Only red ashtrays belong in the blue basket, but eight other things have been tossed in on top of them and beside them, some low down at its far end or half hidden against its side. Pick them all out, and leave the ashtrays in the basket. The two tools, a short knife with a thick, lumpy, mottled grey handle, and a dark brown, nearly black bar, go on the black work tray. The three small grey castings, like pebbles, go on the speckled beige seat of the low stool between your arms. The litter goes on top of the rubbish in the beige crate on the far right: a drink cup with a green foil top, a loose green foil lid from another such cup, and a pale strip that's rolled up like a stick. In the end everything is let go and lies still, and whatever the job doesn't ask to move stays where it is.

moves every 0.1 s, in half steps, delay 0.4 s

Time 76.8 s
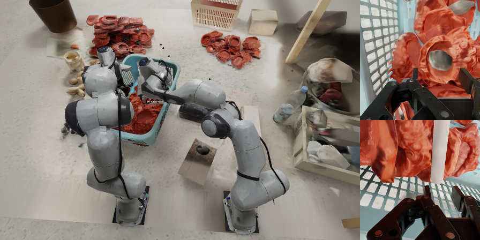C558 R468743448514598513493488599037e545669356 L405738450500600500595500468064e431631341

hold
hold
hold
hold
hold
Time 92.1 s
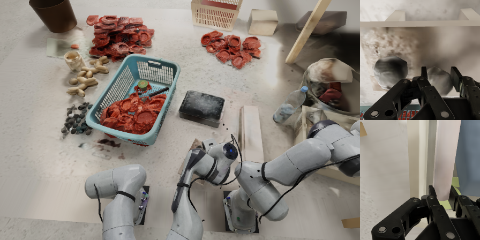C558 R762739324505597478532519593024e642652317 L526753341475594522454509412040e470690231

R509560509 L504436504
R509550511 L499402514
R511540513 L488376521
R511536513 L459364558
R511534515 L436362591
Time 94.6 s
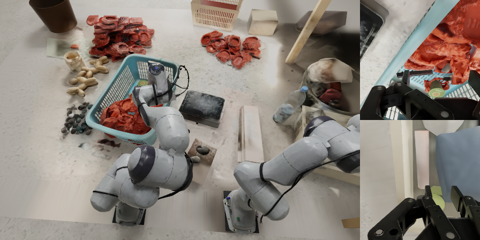C558 R754735335506598481531516594035e635646319 L464724436492595531405502470088e484642298

R412490506502462504529 L456494581499526508500
R404486521506450503517 L439518596497528512500
R393478532509440505505 L418548610495526515500
R374474548511426507500 L398578630493522515500
R367466555515422509500 L388620633491514515500
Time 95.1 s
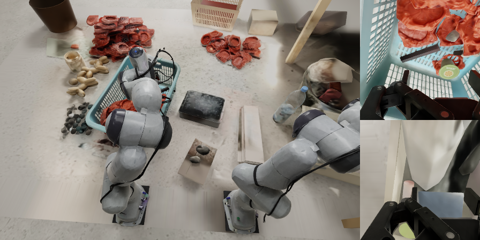C558 R727731349504599487510513599078e617632314 L450723463503594533400506493088e466634328

R367462557517420508500 L390660629488508517500
R371460555521420510500 L411694615484506518500e498656665
R376462552521420510500 L429714601484506518500e491664652
R380464550519420512500 L449698573483508516500
R382464548519420512500 L459674552485508513500
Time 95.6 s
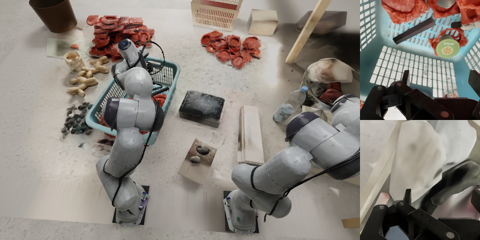C558 R708729359502600494471506595088e607626307 L437724484508592537400508503088e458641346

R382462548517420514500 L466632525487508511500
R384462547517420514500 L473600507489508511500
R384460549517420512500 L473580495489506509500
R384458549517422512500 L473572487487506509500
R382458550517422512500 L470574483487506509500
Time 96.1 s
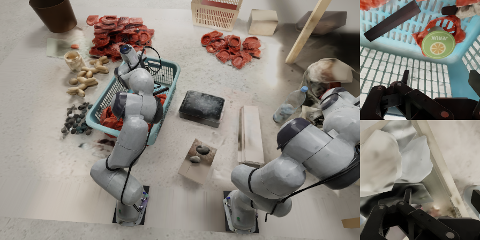C558 R687724371495600507428492569088e597623300 L429747501505593536400504503088e456658366

R382456550517420514500 L468578479485506510500
R382454552519420514500 L470576481487504507500
R383452556519420514500 L474566484489504507500
R383448560519420512500 L485546491492502505500
R380444564517420512500 L494526497494502505500
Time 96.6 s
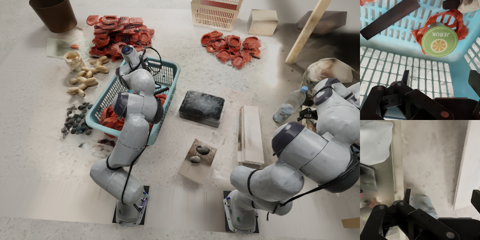C558 R667718383482598512405479525088e593622298 L429749504505593536400503505088e455662368

R370440569517420512500 L502506500
R365438575517420512500 L504494500
R367442575515428511500 L502492498
R371448575513436511500 L499494494
R398460562507454509500 L501498494
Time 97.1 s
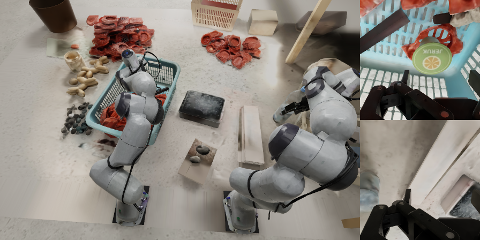C558 R644712395468594511408472474088e591622298 L426759502502595531400500507088e456667371

R422472550503470506500 L501500494
R461484530500482504500 L503500494
R485490515498490504500 L503500494
R500492504498494504500 L503500494
R504492502498494504500 L501500494
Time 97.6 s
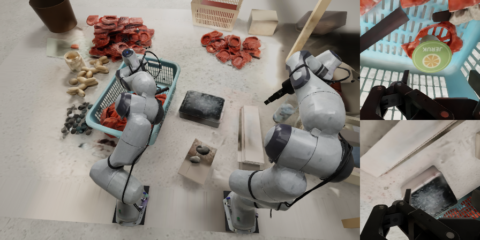C558 R618703408460591506427472438088e589622300 L426758502502595531400500507088e456668371

R504490500498494504500 L501500494
R504490500498496504500 L501500494
R506492501 L501500494
R506496501 L501498494
R504500502 L500496496
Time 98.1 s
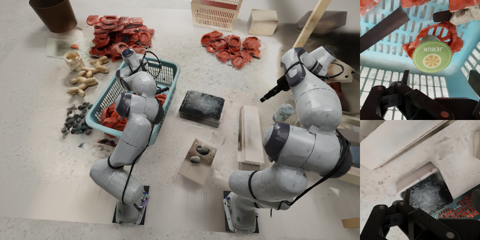C558 R614702411459591504430471435088e589622302 L426758502502595531400500507088e456668371

L500496496
L500496498
hold
hold
hold
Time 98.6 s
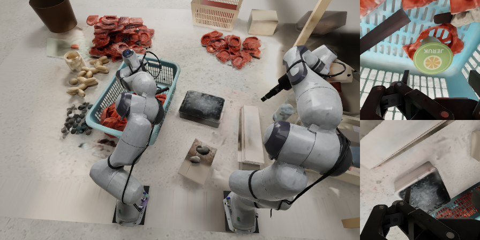C558 R615701411458590503431470434088e590623304 L426759502502595530400500506088e456667371

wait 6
L499520506
L501538512
L500558518
L499572526
L493574533
L492570539
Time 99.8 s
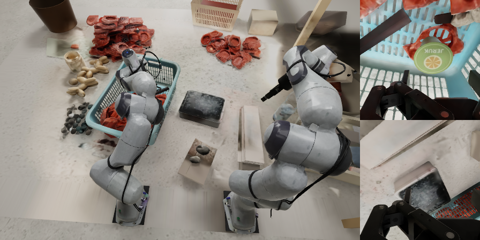C558 R615701411457590503431470434088e590623304 L426758501502595530400501506088e456667371

L494556541
L496546543
L498540540
L500538540504498496500
L501530536504498496500
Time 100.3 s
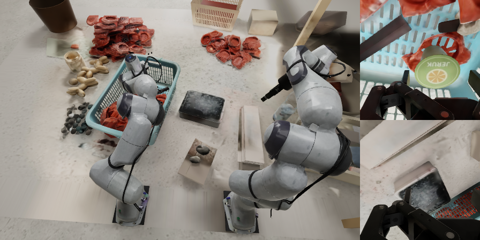C558 R615701411457590503431470434088e590623304 L427769501501596529400499507088e456671373

L501522532504496496500
L501516530504496496500
L501512526503498494500
L501512526503498494500
L498512524504498496500
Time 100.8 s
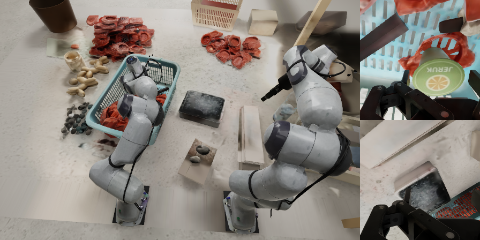C558 R615701411458590503431470434088e590623304 L426774504500596529400498507088e455676375

L500510522504500496460
L504504518502500498460
L507498513502502498460
L509494505500502500460
L508482501500502500460
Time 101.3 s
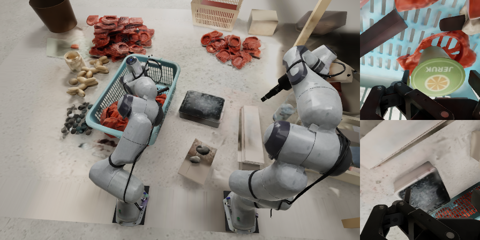C558 R614701411457590503431470434088e590623304 L426775505501595530400499505088e454678376

L506468499500502498460
L506452497
L503440494
L504416482
L505396469
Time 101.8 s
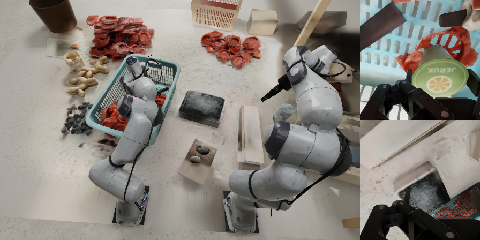C558 R614701411457590503431470434088e590623304 L426776507502595531400500506079e453680377

L508382455
L511378443e513390445
L510394433492500503490e513394445
L509412431492498501490
L510444437492498501490
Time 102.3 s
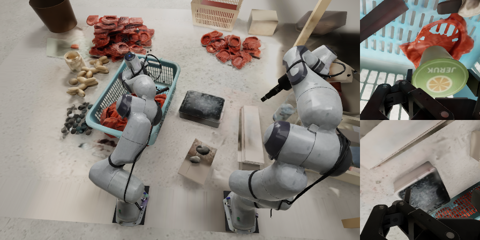C558 R614701411457590503431470434088e590623304 L427766509503594533400501506079e453676376

L505472445492498501490
L501490452492498503490
L500498458492498505490
L498496462494500505490
L499492464494500505490
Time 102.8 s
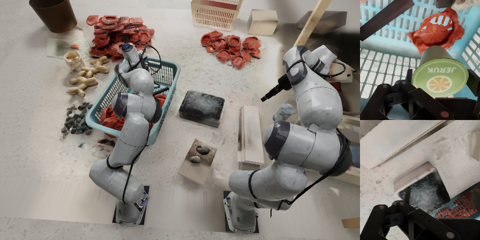C558 R614701411457590503431470434088e590623304 L428749506504594533400501507079e453666371

L499492468
L495496470
L494504476
L490510485
L493510495
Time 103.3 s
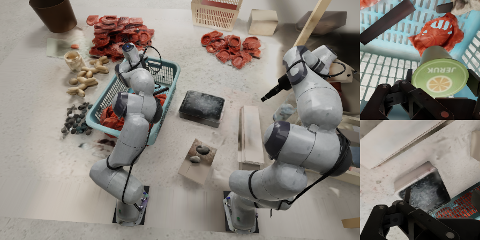C558 R614701411457590503431470434088e590623304 L429748504502595532400500507079e454663369

L496506504
L501502508
L501500510
L501500510
L501500510
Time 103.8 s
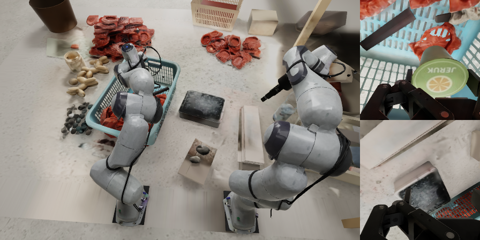C558 R614701411457590503431470434088e590623304 L428748500502595530400501506079e455660367

L501500508
L501502508
L501502508
L501502506
L501502506
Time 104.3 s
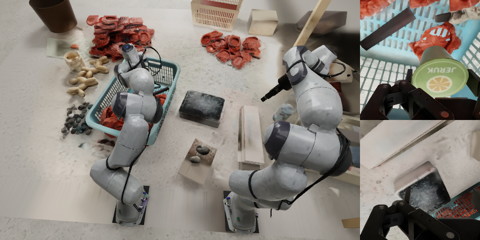C558 R614701411457590503431470434088e590623304 L428748500502595530400500506079e455660367

L499502506
L499504506
L498504504
L496502502
L496500502
L496498502
L496498500
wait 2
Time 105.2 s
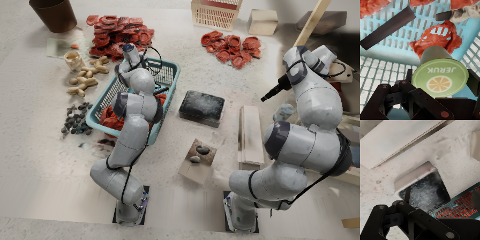C558 R614701411457590503431470434088e590623304 L429748501502595530400500506079e455661367

hold
hold
hold
L509480493
L515458487
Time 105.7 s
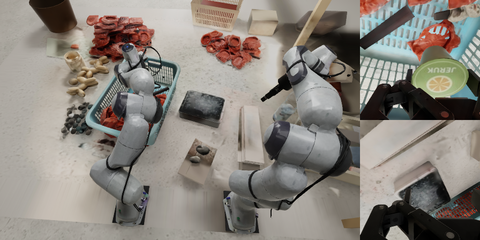C558 R614701411457590503431470434088e590623304 L428748501501595531400499506079e455661367

L535422466
L553390445
L580368418
L598362396498496496490
R479500508502496500500 L611376379497514492490
R457500516504494502500 L616396370497534488490e473376370
R417496530509488505500 L606424373497552486490e448388382
R382492544513482509500 L599442378499566486490
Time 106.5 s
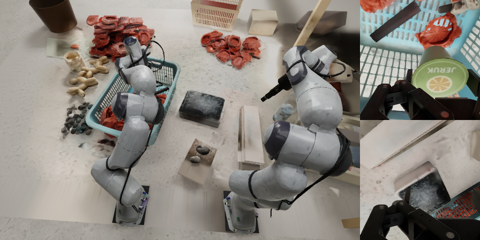C558 R614701411457590503431470434088e590623304 L435733499500595533400497509079e457655362

R351488555519474512500 L594456386499574486490
R335486558524468516500 L592466393501576488490
R329484561530462517500 L595472398501578488490
R331484559532458519500 L595478404503578488490
R333486560532456521500 L595480406503578488490
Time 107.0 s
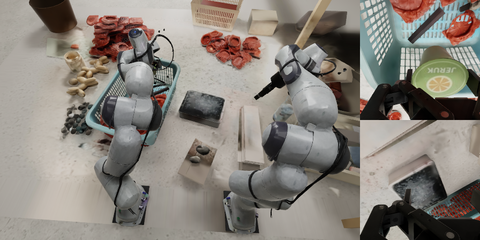C558 R603701416456590503436471429088e589623304 L455713485511594532406499534079e456639345

R333488562532454521500 L596480410503578486490
R334492568532454521500 L596480414502578484490
R332494574530454521500 L596478416502578484490
R331494579528458519500 L600476416502576484490
R329492583526460520500 L607472417504576483490
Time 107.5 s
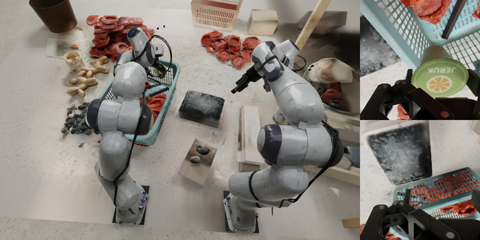C558 R570697426446584507457480412088e585623306 L471708472528593524434500575079e449632337

R337494580522466518500 L615468419505572485490
R345496575519470514500 L621468420505568485490
R375500562513480511500 L608474433503548488490
R398504550509486509500 L593480445501530490490
R437502536505492508500 L561486462499514492490
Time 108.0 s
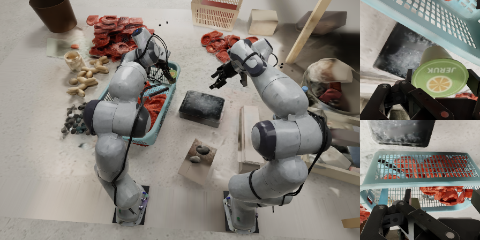C558 R539696436436576507482493402088e583624314 L488706458541591507479501598079e448630335

R466498527503494506500 L536488472497508492490
R484496522503496506500 L518488480497504494490
R490494519503498506500 L512488483497502494490
R489496515 L511488485497502494490
R489496515 L511490485497502494490
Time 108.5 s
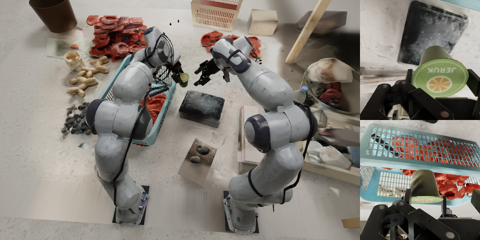C558 R519697443432573505492499400088e580628323 L505704450544590498505500600079e449630334

R491498515 L509490485497500494490
R495500511 L507492489
R497502506 L503494492
L501500494
L499502494
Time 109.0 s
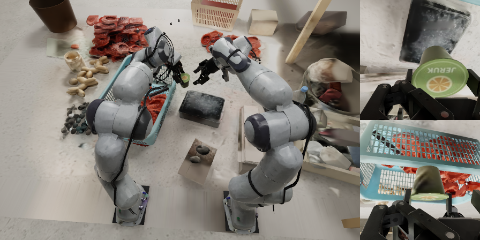C558 R518696444431572505492500400088e580628324 L506703449545589497506500600079e449630334

R499498494 L500506496
R501496494 L500506496
R501498494 L498504496
R501498494
R502498496
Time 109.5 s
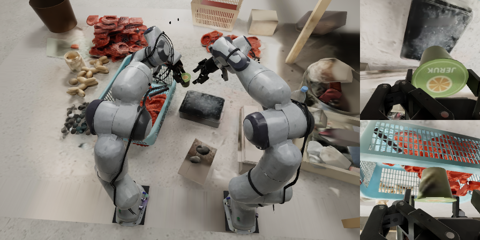C558 R517697446430572505493500400088e580629326 L507702448547588497506500600079e449630333

R502498496
R502498496
R502498496 L502500504
R502498496 L502502504
R502498498 L502502504
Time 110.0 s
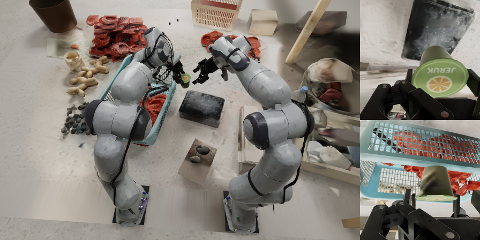C558 R517697446430572505493500400088e580629326 L506703447547588496506501600079e449630333

R502498498
hold
hold
hold
hold
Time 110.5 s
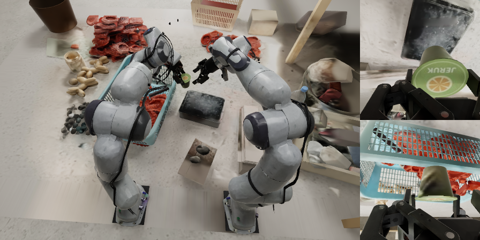C558 R517697446430572505493500400088e580629326 L506702447547588496506501600079e449630333

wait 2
R488518499
R476536502
R462548504
R451558509
R449558515
R451554517
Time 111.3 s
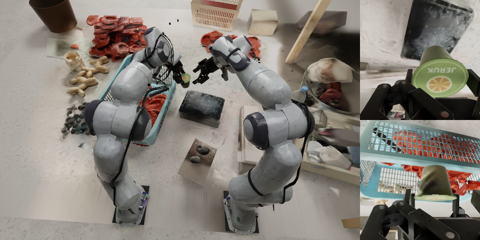C558 R517697445430572504493500400088e580629326 L506702447547588497506501600079e449630333

R458548518
R464540520
R474530519
R482520518
R485514515
